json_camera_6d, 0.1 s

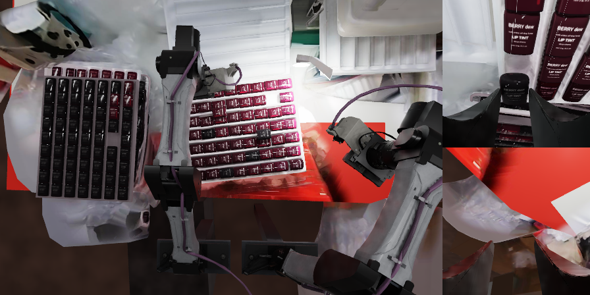R 372 49 680, 2 9 100, 62 -78 6, 46. L -104 -164 810, 7 1 100, 16 99 -2, 30. Camera 939, -6 -4 -100
{"right": {"position": [0.372, 0.049, 0.680], "rotation": [-0.781, -0.620, 0.068, 0.624, -0.779, 0.057], "gripper": 0.046}, "left": {"position": [-0.104, -0.164, 0.810], "rotation": [0.985, -0.158, -0.065, 0.157, 0.987, -0.018], "gripper": 0.030}}

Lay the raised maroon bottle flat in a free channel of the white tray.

{"right": {"position": [0.329, 0.026, 0.687], "rotation": [-0.835, -0.550, 0.032, 0.550, -0.830, 0.087], "gripper": 0.046}, "left": {"position": [-0.128, -0.164, 0.767], "rotation": [0.952, -0.293, -0.094, 0.299, 0.952, 0.063], "gripper": 0.027}}
